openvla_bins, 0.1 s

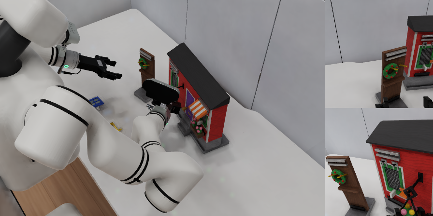R 25 -25 1201, 22 -29 93, 92 37 -11, 32. L -157 -127 1255, 80 14 59, 35 69 -63, 62. Camera 989, 0 -68 -73

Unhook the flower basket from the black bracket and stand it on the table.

126 129 128 126 124 132 120 128 128 128 128 128 128 255
